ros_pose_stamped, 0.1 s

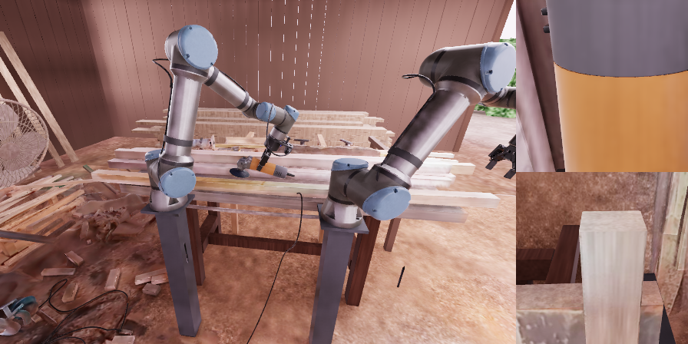R 180 -956 154, -1 34 -94, -100 0 0, 88. L 275 3 85, -1 44 -90, -100 -1 1, 62. Camera -779 -143 516, 91 13 -40, 15 -99 0
right_pose: {position: {x: 0.1803, y: -0.9558, z: 0.1540}, orientation: {x: -0.698, y: 0.695, z: 0.125, w: 0.122}}
right_gripper: {position: 0.0876}
left_pose: {position: {x: 0.2751, y: 0.0027, z: 0.0854}, orientation: {x: -0.690, y: 0.687, z: 0.165, w: 0.157}}
left_gripper: {position: 0.0617}

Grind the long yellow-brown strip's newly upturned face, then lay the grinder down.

right_gripper: {position: 0.0875}
left_pose: {position: {x: 0.2747, y: 0.0057, z: 0.0596}, orientation: {x: -0.688, y: 0.687, z: 0.170, w: 0.159}}
left_gripper: {position: 0.0218}
